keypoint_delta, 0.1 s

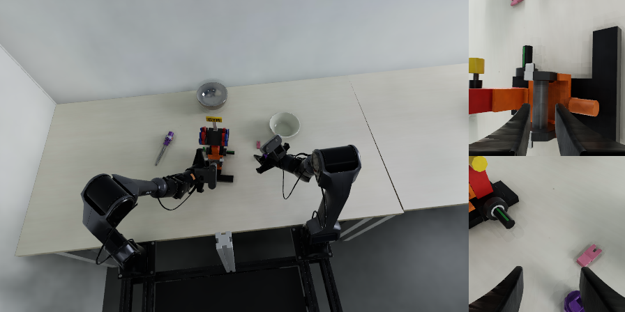R 94 930 510, -57 58 59, 72 1 69, 46. L -105 916 452, 41 65 64, -5 71 -70, 21. Camera 998, -1 88 47, 100 1 0

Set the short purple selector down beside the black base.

R512503493509509506523509503 L500496496501496504501502498
